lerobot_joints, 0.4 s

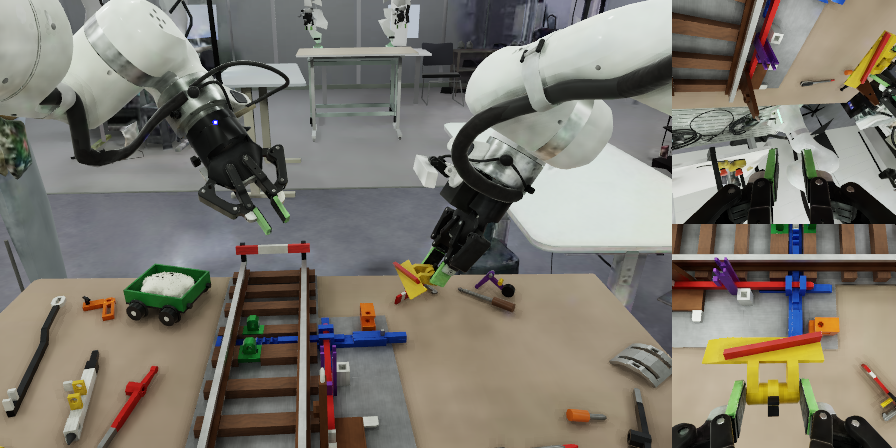R joints 19 9 -9 -108 35 111 -97, 556 -178 157, -14 51 -85, 99 10 -10, 46. L joints -62 25 60 -84 -60 73 -28, 505 58 272, -41 -57 -71, 51 -79 34, 21. Camera -108 -34 557, 90 1 -43, 1 -100 -1
{"right_j1.pos": 18.7, "right_j2.pos": 9.3, "right_j3.pos": -8.9, "right_j4.pos": -107.9, "right_j5.pos": 34.9, "right_j6.pos": 110.8, "right_j7.pos": -97.1, "right_grip.pos": 55, "left_j1.pos": -62.3, "left_j2.pos": 25.5, "left_j3.pos": 59.7, "left_j4.pos": -83.7, "left_j5.pos": -60.2, "left_j6.pos": 73.0, "left_j7.pos": -27.6, "left_grip.pos": 25}

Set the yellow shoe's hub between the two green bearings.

{"right_j1.pos": 21.0, "right_j2.pos": 7.3, "right_j3.pos": -6.1, "right_j4.pos": -108.8, "right_j5.pos": 36.7, "right_j6.pos": 110.0, "right_j7.pos": -96.4, "right_grip.pos": 6, "left_j1.pos": -62.2, "left_j2.pos": 25.5, "left_j3.pos": 59.6, "left_j4.pos": -83.8, "left_j5.pos": -60.1, "left_j6.pos": 73.0, "left_j7.pos": -27.6, "left_grip.pos": 26}
